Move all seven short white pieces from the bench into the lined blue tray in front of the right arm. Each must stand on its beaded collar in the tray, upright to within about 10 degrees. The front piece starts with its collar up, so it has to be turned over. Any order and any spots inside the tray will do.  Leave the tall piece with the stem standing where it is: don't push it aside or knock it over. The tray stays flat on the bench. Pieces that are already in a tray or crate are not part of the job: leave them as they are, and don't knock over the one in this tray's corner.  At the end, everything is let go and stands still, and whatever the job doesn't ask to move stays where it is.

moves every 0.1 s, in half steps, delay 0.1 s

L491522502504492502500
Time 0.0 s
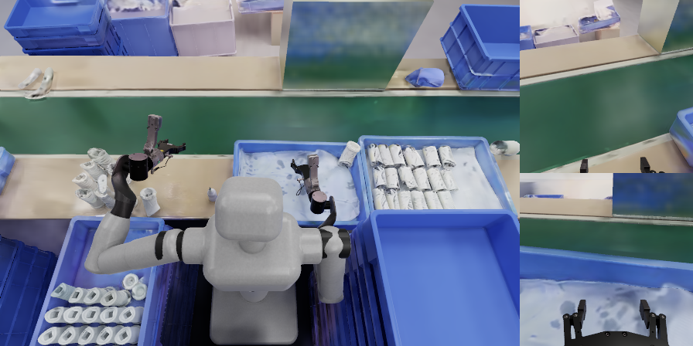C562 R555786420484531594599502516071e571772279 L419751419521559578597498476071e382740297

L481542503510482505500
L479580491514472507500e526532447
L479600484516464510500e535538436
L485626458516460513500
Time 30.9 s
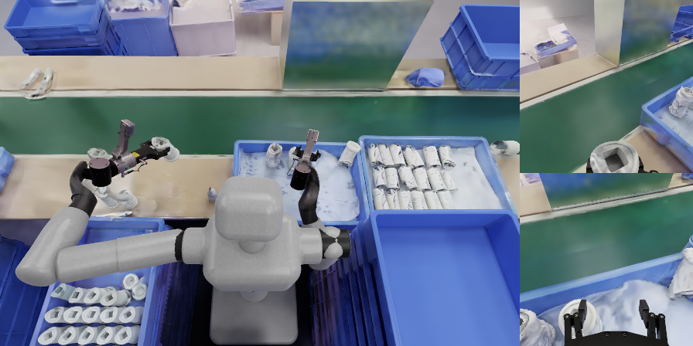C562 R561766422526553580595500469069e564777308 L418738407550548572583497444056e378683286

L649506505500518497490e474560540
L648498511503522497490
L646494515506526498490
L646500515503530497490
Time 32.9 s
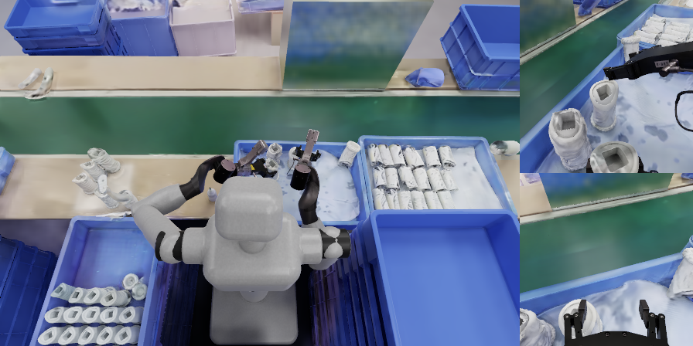C562 R561766422526553580595500469069e564777308 L520778406572556541551498414056e404749342

L500520497498500501516
L502508496498502501516
L502502496500502500514
hold
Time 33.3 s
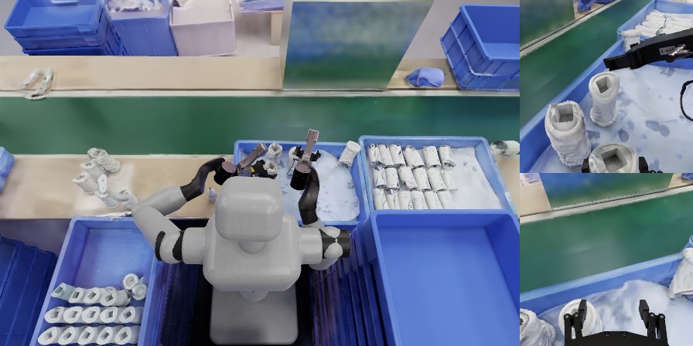C562 R561766422526553580595500469069e564777308 L520782405572557540550497414068e404749341

L502502496
L500502497
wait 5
L488482492
L476462487
L470454489
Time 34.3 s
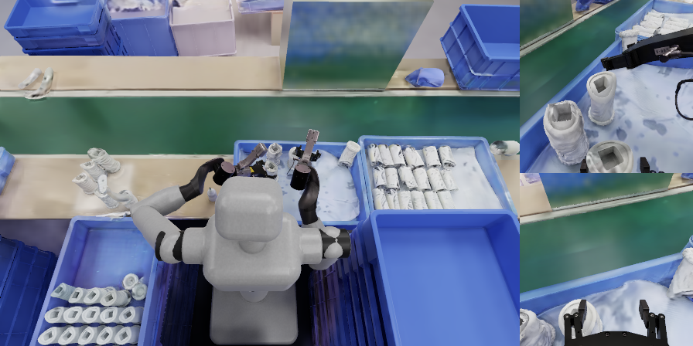C562 R561766422526553580595500469069e564777308 L519780404572557539550497413070e402748340

L471458490
L456468488
L440476485502502499500
L408486478502506499500
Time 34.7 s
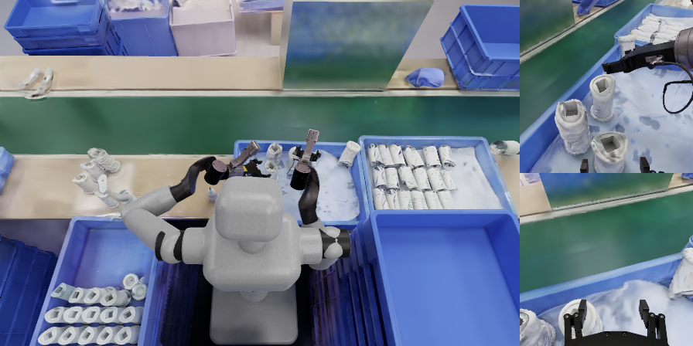C562 R561766422526553580595500469069e564777308 L511773401573557539549497413070e395743336

L386492473503508500500
L365500473504506502500
L362504470504506502500
L360512464
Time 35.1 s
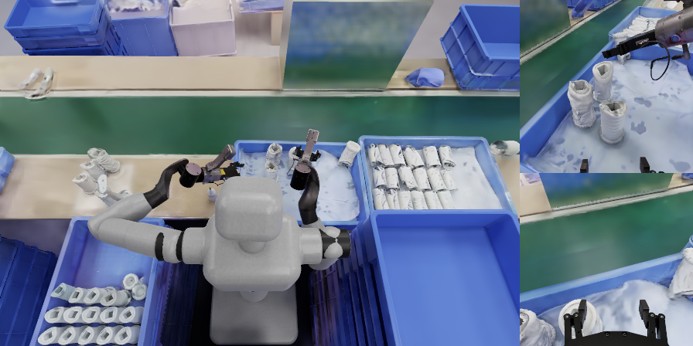C562 R561766422526553580595500469069e564777308 L489770394576554535543498410070e380728320

L362516457
L367522448500494503500
L367526445498490501500
L371532437497488503500
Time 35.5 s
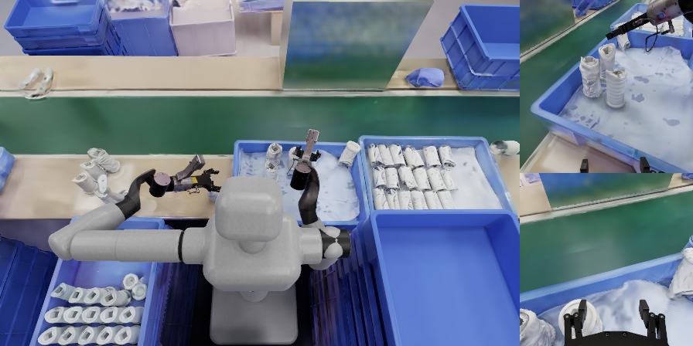C562 R561766422526553580595500469069e564777308 L460773384576553537544500410070e373702301

L369534438497486503500
L371532434496486501500e524402479
L369534435497484503500e524422491
L371538431495484504500
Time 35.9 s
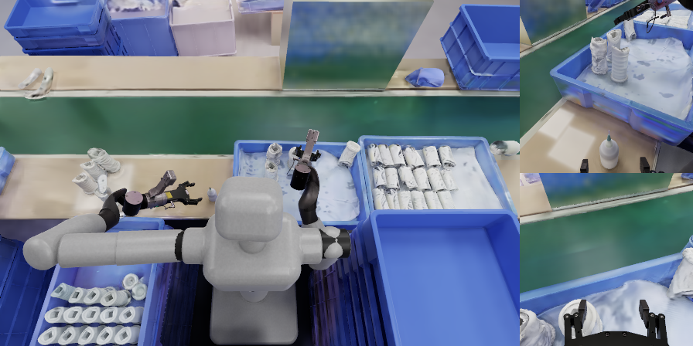C562 R561766422526553580595500469069e564777308 L438777373573552543551500414070e376684294

L375536430496484501500
L374532434498482501500
L371532437497480503500
L369528441496480501500
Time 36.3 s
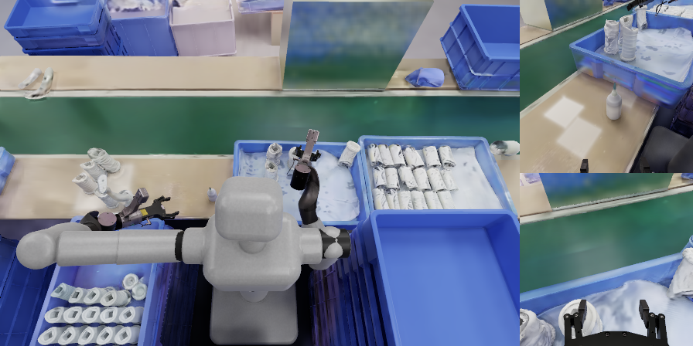C562 R561766422526553580595500469069e564777308 L414783360568553551560500420070e379678293

L367524445498480501500
L365518454498478501500
L361512460497478503500
L360500477497478503500
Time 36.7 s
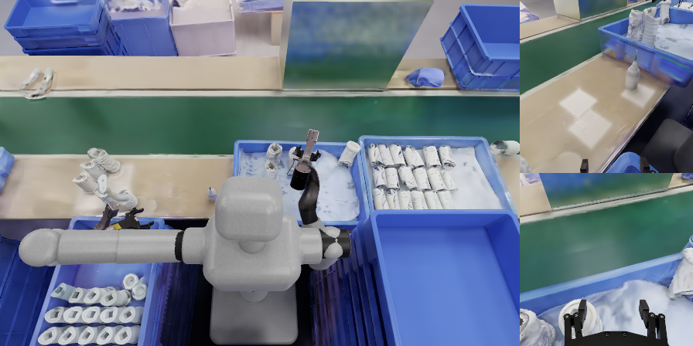C562 R561766422526553580595500469069e564777308 L384786348559553561572498431070e377681293

L360490490498476504500
L366474519498476504500
L372462535497476503500
L380452559500476503500
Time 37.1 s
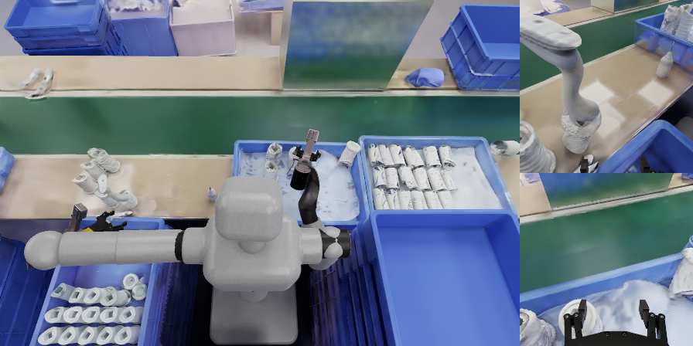C562 R561766422526553580595500469069e564777308 L357782350547556568583497445070e376685293

L386452570501476504500
L410470576503478503500
L430490572501482502500
L465514561501490502500
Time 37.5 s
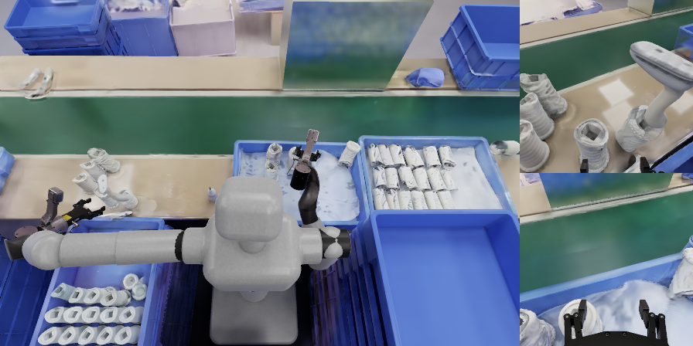C562 R561766422526553580595500469069e564777308 L340776361536557574590498457070e375689294

L486528548
L499522527
L499506511
L497498503
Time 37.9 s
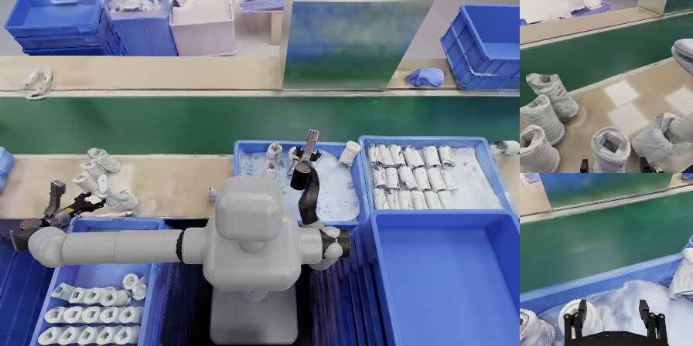C562 R561766422526553580595500469069e564777308 L337780369534557575591499459070e373695297

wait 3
L503518516
L510538528
L517548530
L515544527
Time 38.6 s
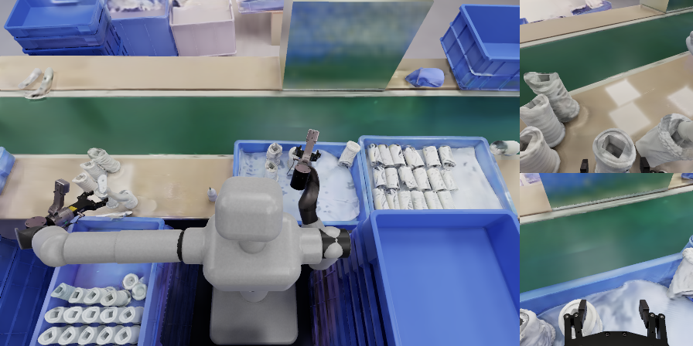C562 R561766422526553580595500469069e564777308 L338785373533557575592499460070e373698298

L508528519
L507514515
L504504507502498499460
L504500505502498499460
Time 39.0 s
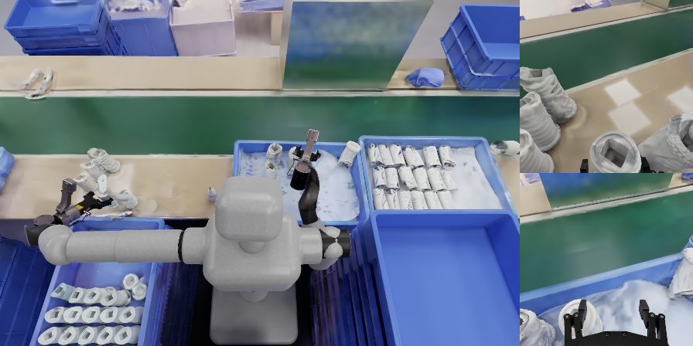C562 R561766422526553580595500469069e564777308 L339789376533557575592499460059e373702299

L503500500500500500460
L502502499500502500460
L500502500500500500460
L501500502500500500460
